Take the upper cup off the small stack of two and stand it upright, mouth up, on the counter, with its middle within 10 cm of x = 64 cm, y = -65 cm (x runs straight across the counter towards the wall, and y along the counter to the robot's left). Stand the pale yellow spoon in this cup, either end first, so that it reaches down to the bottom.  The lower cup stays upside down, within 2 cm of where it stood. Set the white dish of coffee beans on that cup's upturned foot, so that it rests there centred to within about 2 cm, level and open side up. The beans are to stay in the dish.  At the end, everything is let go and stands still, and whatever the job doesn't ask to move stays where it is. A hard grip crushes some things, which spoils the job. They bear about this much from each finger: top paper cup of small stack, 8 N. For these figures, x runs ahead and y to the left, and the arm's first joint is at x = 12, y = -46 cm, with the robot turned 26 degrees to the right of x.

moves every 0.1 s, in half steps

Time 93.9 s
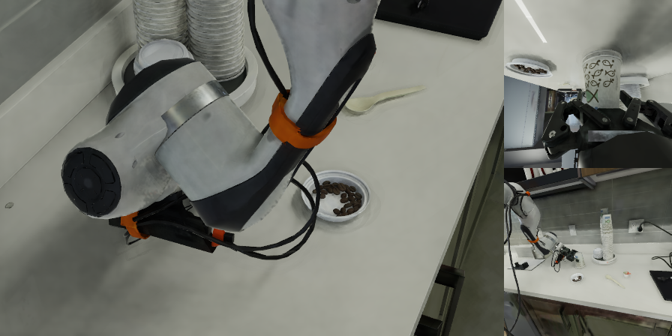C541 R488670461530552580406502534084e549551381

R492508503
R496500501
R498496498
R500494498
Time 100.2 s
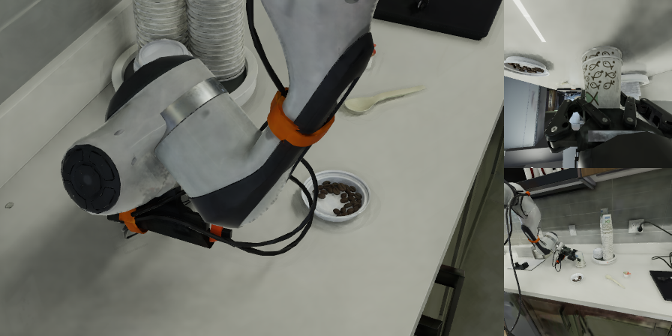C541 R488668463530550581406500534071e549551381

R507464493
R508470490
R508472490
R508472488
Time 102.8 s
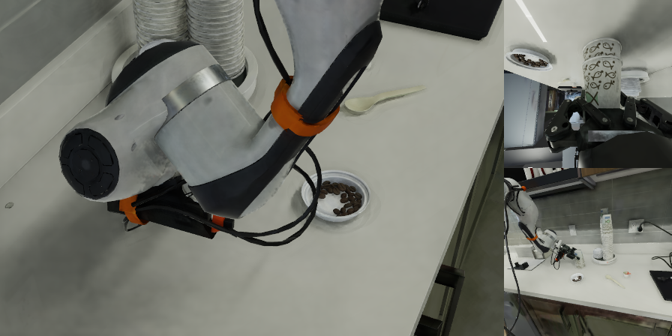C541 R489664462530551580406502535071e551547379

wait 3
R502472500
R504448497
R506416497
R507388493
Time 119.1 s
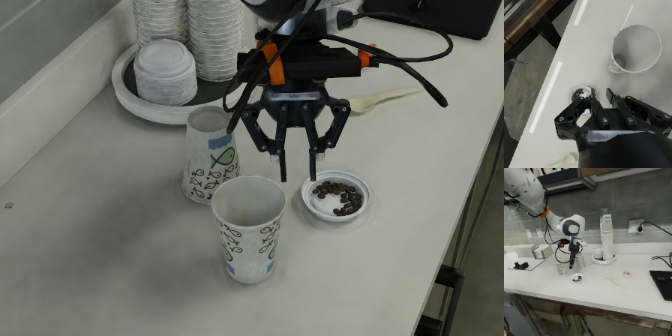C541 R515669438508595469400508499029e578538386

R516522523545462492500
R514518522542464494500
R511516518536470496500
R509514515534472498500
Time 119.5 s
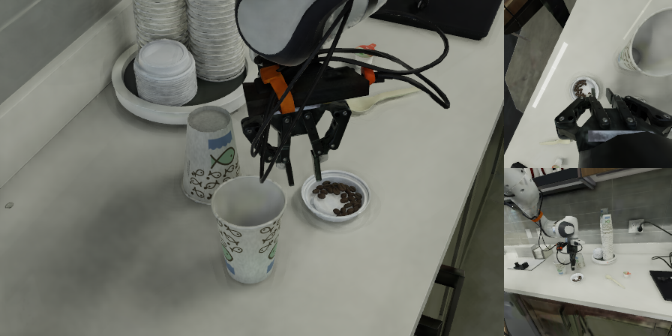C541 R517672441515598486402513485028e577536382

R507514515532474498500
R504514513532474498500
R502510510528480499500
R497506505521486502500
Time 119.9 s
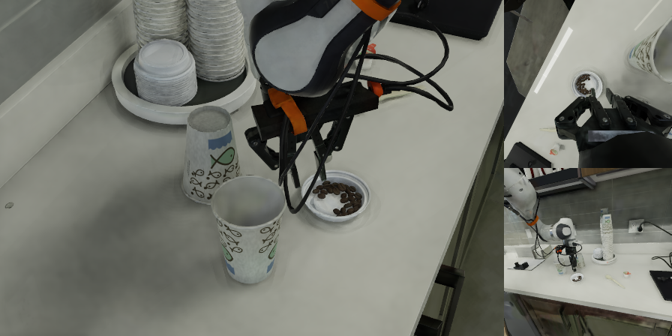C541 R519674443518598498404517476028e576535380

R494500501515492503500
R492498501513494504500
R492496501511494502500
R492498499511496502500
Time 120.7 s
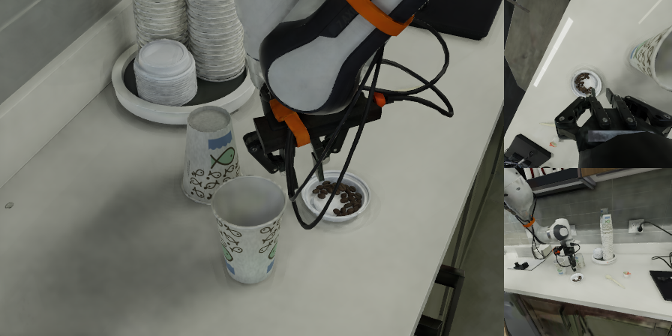C541 R518674443517598505405517474028e576533378

hold
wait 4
R500518500
R500534500498498500500
R500544500
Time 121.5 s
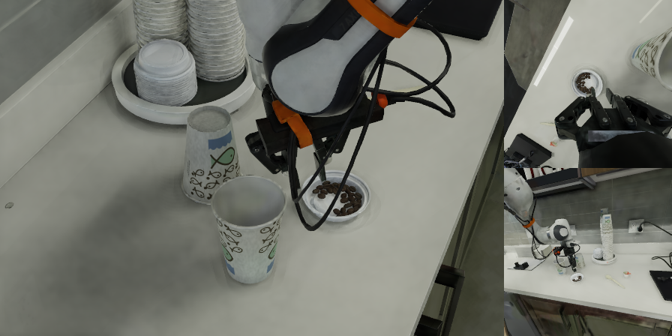C541 R519675443517598506405518473028e575533378

R498542498
R498542498498498500500
R496538499
R496536499
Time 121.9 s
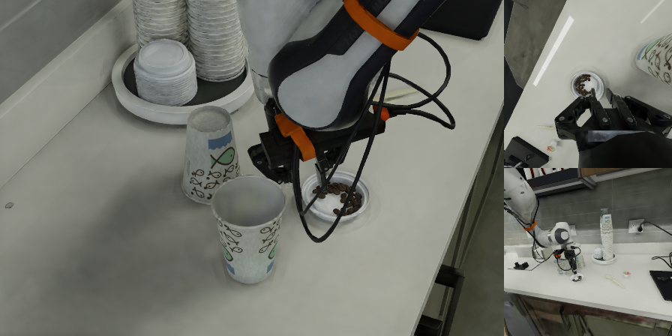C541 R519679443517598506406518472028e575535381

R496534499498498500500
R496532499
R496532501
R496532501
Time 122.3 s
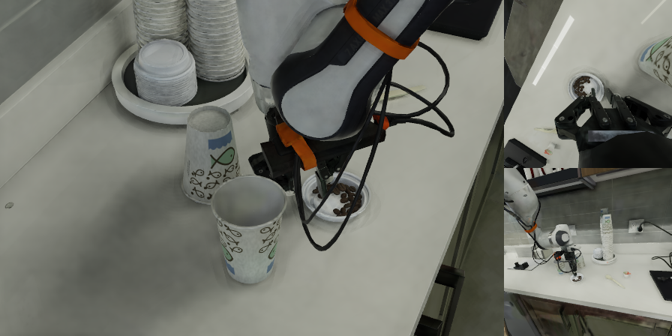C541 R520682443517598506406518471028e574536382

R494526501
R494520501
R492516503
R492512503
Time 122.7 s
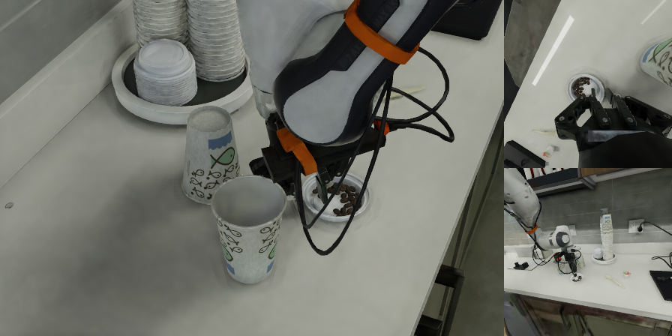C541 R520684442517598505406518471028e574537383

R492512503
R492512503
R495510505
R495508505
R495504507
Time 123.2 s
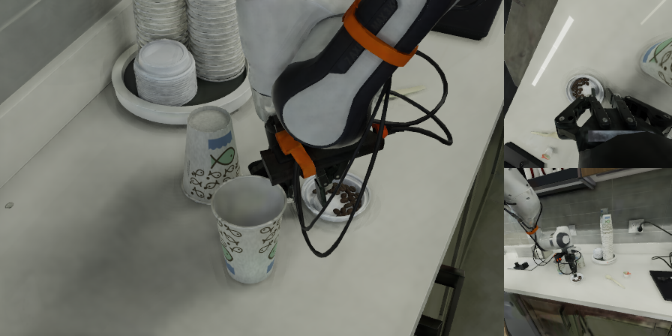C541 R519685442517598505406517471028e573538384

R497502505
hold
hold
hold
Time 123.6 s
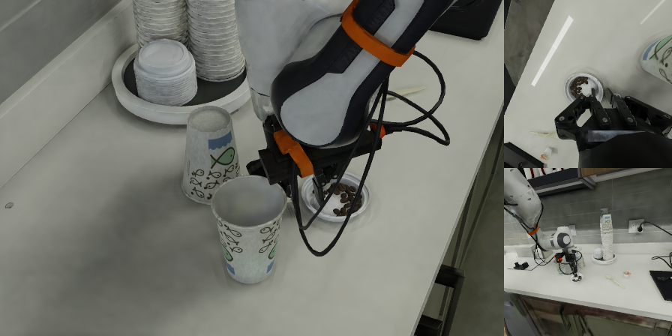C541 R519685443516599505406517471028e573539384

hold
R502498498500498500472
R502498498500498500472
R502498498500498500474
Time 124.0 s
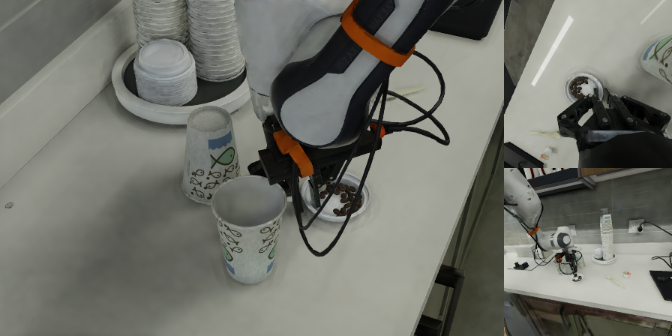C541 R519685443517598505406517471014e573539384

R502498498500498500483
R502498498500498500490
R502498498500498500490
R502498498500500500490
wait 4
R502484498
R502470498
R502436498500508500490
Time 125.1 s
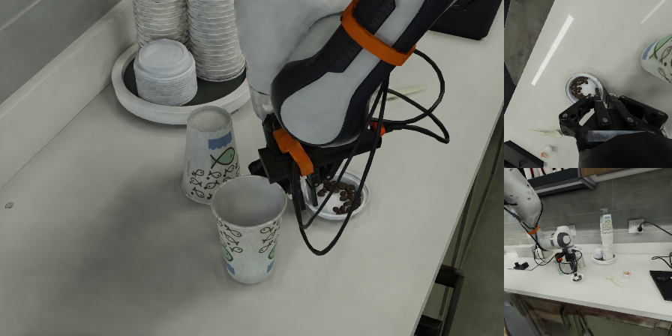C541 R518684444516598506406517471010e573538383

R503404495498516500490
R506378491498524498490
R510362488496528499490
R510358486495530497490
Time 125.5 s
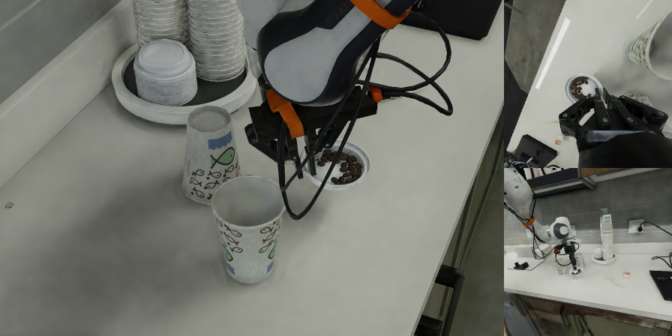C541 R518669445516599505403517482010e576532376

R509360484496532499490
R483378495496536499490
R458396506494540499490
R430432517494540499490
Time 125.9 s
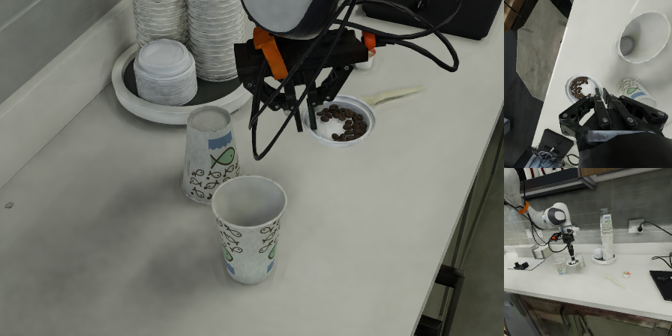C541 R516651446517598504402518497010e577527367

R411466524492538501490
R413492522490530502490
R407510527488530502490
R406516533488530500490
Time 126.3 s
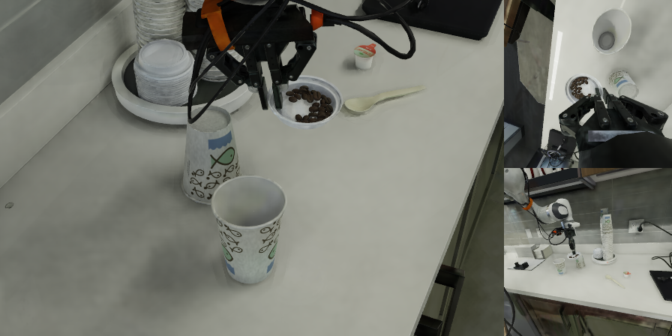C541 R505647449517599502402516511010e574530372

R414514532490528500490
R411510536490528500490
R408508539492528499490
R417506535491526497490
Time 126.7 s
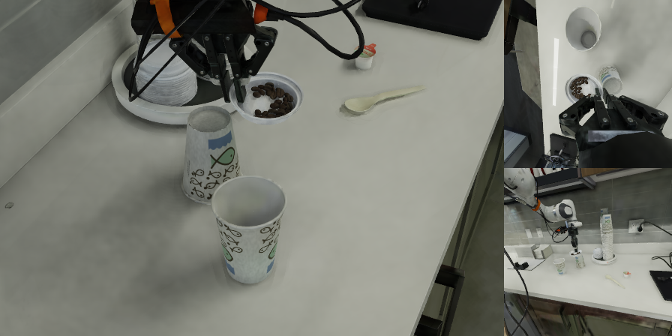C541 R494647454516599500404516522010e568537379

R419508535491526497490
R424510532491524497490
R432512531493522497490
R440512527493520497490
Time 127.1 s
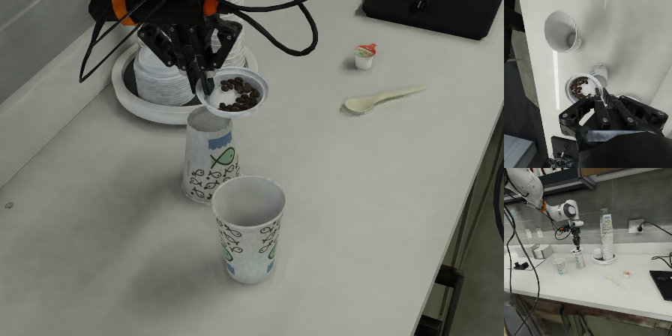C541 R484648458516599498406516531010e561544384

R455510520493516497490
R468516514493512497490
R477520510494510499490
R483522507494508499490
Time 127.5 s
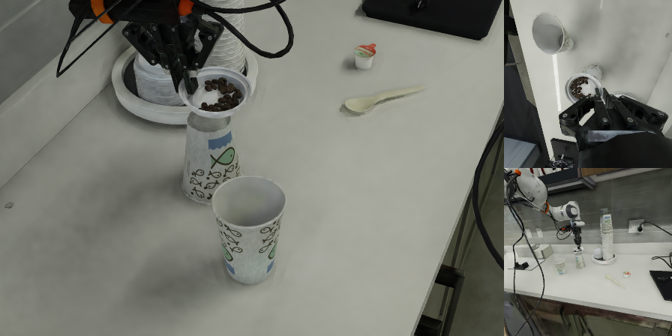C541 R479649460515599497407516535010e558549387

R487522506493508497490
R487522504493508497490
R487522504493508497490
R486520502493508497490
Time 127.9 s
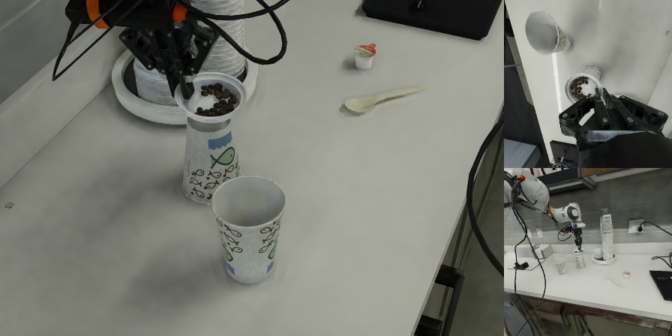C541 R478652461515599496408516536010e556551388

R490516502493506497490
R494510499495506497490
R496506499495506497490
R498504498495506497490
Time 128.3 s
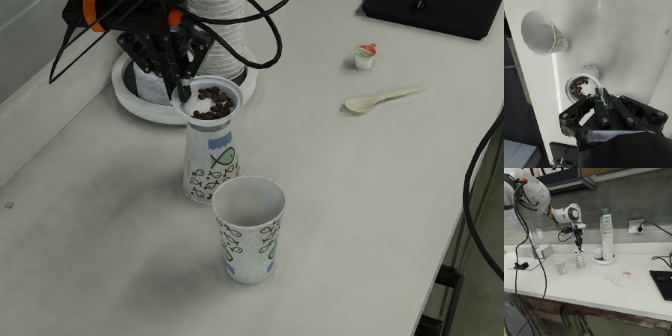C541 R477653461515599496408516537010e555553389

R500504498495504497490
R500504498495504497490
R498504498496504499490
R498504498
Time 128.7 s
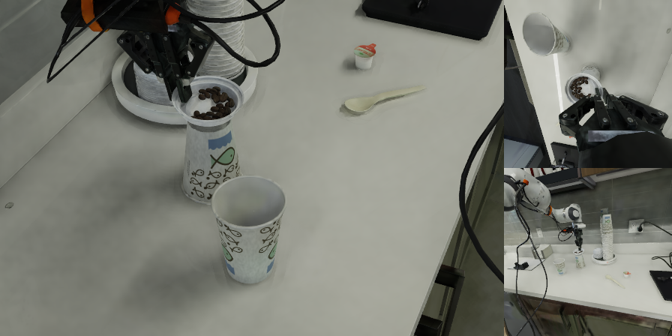C541 R477653461516598495409517538010e555554389

R498502498
hold
hold
R499498496
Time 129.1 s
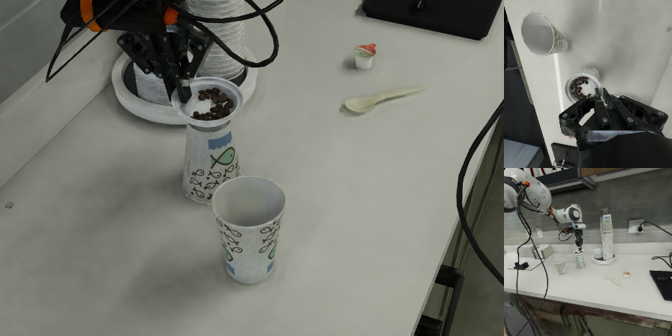C541 R477654462516598494409518538010e555555390

R499498496
hold
hold
hold
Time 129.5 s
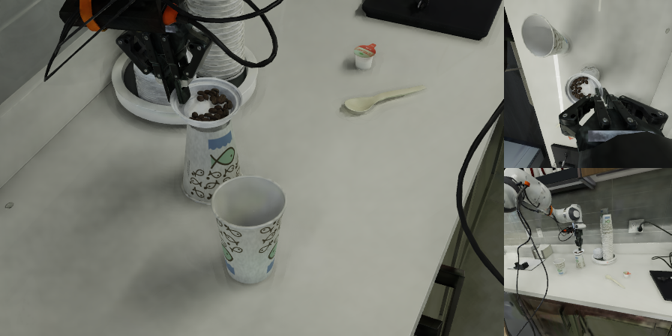C541 R477654461516598493409517538010e555555390

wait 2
R504504497
R505508495
R505514495
R507518493
R505518493
R503514495
R502510498
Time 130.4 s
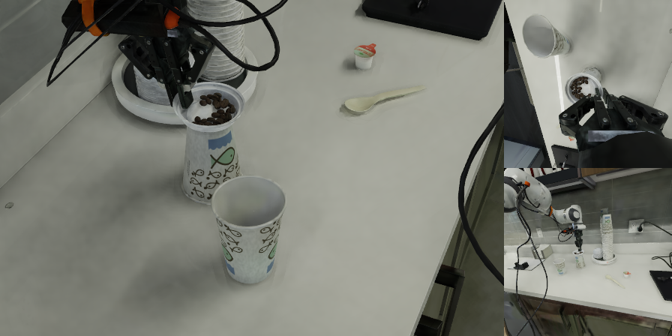C541 R478655460517598493409518538010e555555390

R500508498
R500508498
R498508500
R500504500
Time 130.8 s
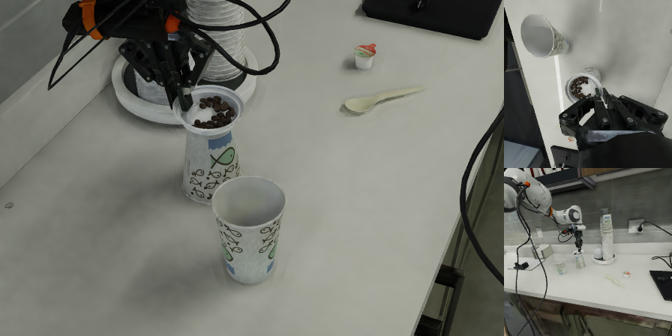C541 R477656460516598493409518538010e555555390

hold
hold
hold
hold
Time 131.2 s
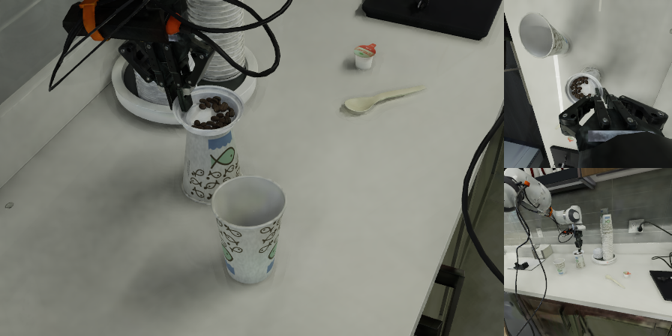C541 R477656460516598493409517538010e555554390

hold
hold
hold
hold
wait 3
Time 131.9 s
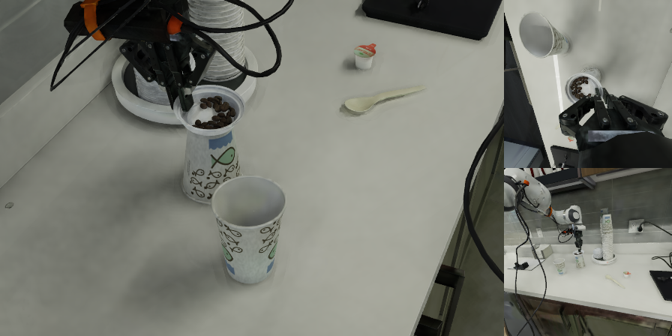C541 R478656460516599494409517538010e555554390

R500500498500500500516
R500500498500500500516
R500500500500500500516
R498500500500500500508
